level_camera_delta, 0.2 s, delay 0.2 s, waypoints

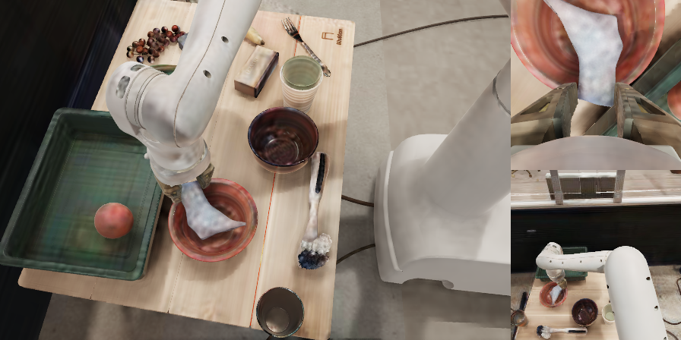R -125 682 315, 0 100 0, -85 0 -52, 43. Camera 760, 0 89 46, 100 0 0

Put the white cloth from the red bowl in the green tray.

R484430502500502500488
